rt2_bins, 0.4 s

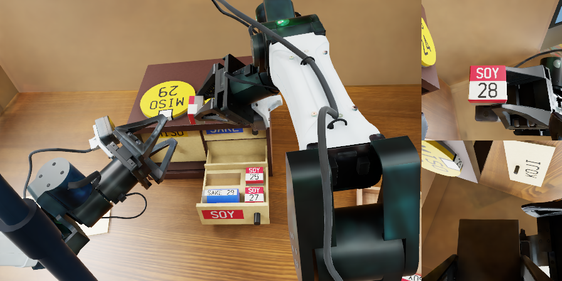R 344 -30 298, 11 85 -51, -95 -7 -32, 37. L 297 29 276, 78 -59 18, -31 -12 94, 85. Camera -116 -201 700, 66 24 -71, 18 -97 -16

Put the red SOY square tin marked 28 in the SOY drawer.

0 128 128 128 128 128 128 255 142 115 130 128 128 128 25
